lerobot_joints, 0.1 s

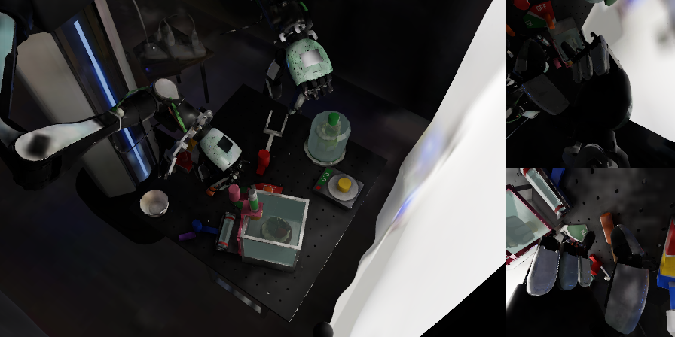R joints -23 -83 44 -82 -78 15, 384 -75 40, -2 17 -99, -100 -9 0, 30, tips 42 102 68, 45 45 74, 24 75 5, 38 75 -8, 53 71 -22. L joints 0 -47 54 17 23 34, 446 131 173, -21 -59 -78, 94 -34 0, 35, tips 21 -103 76, 22 -42 77, 16 -73 12, 32 -74 0, 49 -73 -10. Camera 724 -396 902, -28 41 -87, 82 57 0
{"right_j1.pos": -23.5, "right_j2.pos": -83.3, "right_j3.pos": 44.0, "right_j4.pos": -81.7, "right_j5.pos": -77.6, "right_j6.pos": 14.5, "right_grip.pos": 30, "right_thumb_x.pos": 42.0, "right_thumb_y.pos": 101.5, "right_thumb_z.pos": 67.9, "right_index_x.pos": 44.5, "right_index_y.pos": 45.1, "right_index_z.pos": 73.6, "right_middle_x.pos": 24.3, "right_middle_y.pos": 74.7, "right_middle_z.pos": 5.0, "right_ring_x.pos": 37.6, "right_ring_y.pos": 74.8, "right_ring_z.pos": -8.4, "right_little_x.pos": 52.6, "right_little_y.pos": 71.2, "right_little_z.pos": -21.9, "left_j1.pos": -0.5, "left_j2.pos": -47.5, "left_j3.pos": 53.9, "left_j4.pos": 16.9, "left_j5.pos": 23.2, "left_j6.pos": 34.4, "left_grip.pos": 37, "left_thumb_x.pos": 20.7, "left_thumb_y.pos": -103.4, "left_thumb_z.pos": 76.2, "left_index_x.pos": 22.0, "left_index_y.pos": -42.3, "left_index_z.pos": 77.4, "left_middle_x.pos": 16.1, "left_middle_y.pos": -73.3, "left_middle_z.pos": 12.4, "left_ring_x.pos": 32.2, "left_ring_y.pos": -74.0, "left_ring_z.pos": 0.1, "left_little_x.pos": 49.2, "left_little_y.pos": -72.9, "left_little_z.pos": -10.0}

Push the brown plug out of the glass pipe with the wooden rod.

{"right_j1.pos": -23.6, "right_j2.pos": -84.3, "right_j3.pos": 44.5, "right_j4.pos": -81.6, "right_j5.pos": -78.2, "right_j6.pos": 14.6, "right_grip.pos": 37, "right_thumb_x.pos": 42.0, "right_thumb_y.pos": 101.0, "right_thumb_z.pos": 67.8, "right_index_x.pos": 44.5, "right_index_y.pos": 45.6, "right_index_z.pos": 73.4, "right_middle_x.pos": 24.3, "right_middle_y.pos": 74.7, "right_middle_z.pos": 5.0, "right_ring_x.pos": 37.6, "right_ring_y.pos": 74.8, "right_ring_z.pos": -8.4, "right_little_x.pos": 52.6, "right_little_y.pos": 71.2, "right_little_z.pos": -21.9, "left_j1.pos": -0.5, "left_j2.pos": -47.5, "left_j3.pos": 53.9, "left_j4.pos": 16.9, "left_j5.pos": 23.2, "left_j6.pos": 34.4, "left_grip.pos": 43, "left_thumb_x.pos": 20.7, "left_thumb_y.pos": -103.3, "left_thumb_z.pos": 76.2, "left_index_x.pos": 22.0, "left_index_y.pos": -42.4, "left_index_z.pos": 77.4, "left_middle_x.pos": 16.1, "left_middle_y.pos": -73.3, "left_middle_z.pos": 12.5, "left_ring_x.pos": 32.2, "left_ring_y.pos": -74.0, "left_ring_z.pos": 0.1, "left_little_x.pos": 49.2, "left_little_y.pos": -72.9, "left_little_z.pos": -10.0}
